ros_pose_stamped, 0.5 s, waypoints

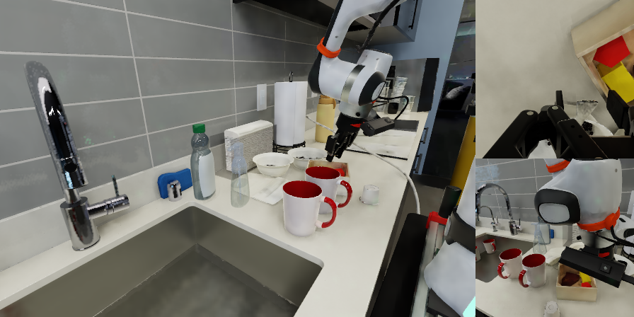R 366 -324 240, 30 -7 -95, 22 98 0, 51. Camera 94 462 519, 64 -69 -33, -74 -67 -4
pose: {position: {x: 0.3660, y: -0.3244, z: 0.2397}, orientation: {x: 0.108, y: 0.982, z: -0.019, w: 0.154}}
gripper: {position: 0.0511}

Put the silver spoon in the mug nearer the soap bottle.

pose: {position: {x: 0.3662, y: -0.3244, z: 0.2402}, orientation: {x: 0.109, y: 0.982, z: -0.020, w: 0.154}}
gripper: {position: 0.0503}
